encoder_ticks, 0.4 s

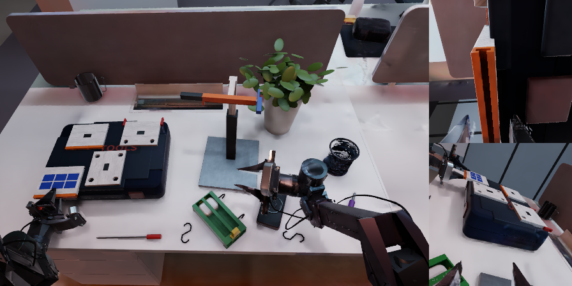R joints 14 110 55 55 -66 -27, 389 -33 166, 15 99 -1, 90 -13 42, 36. L joints 44 112 25 85 41 92, 356 505 93, 100 8 -5, -5 0 -100, 25. Camera 4 -4 815, 61 6 -79, 5 -100 -3
2202,3304,2678,2677,1297,1744,36,2554,3324,2333,3020,2509,3091,25

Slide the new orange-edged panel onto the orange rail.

2202,3304,2678,2677,1297,1744,36,2553,3325,2336,3020,2505,3090,0
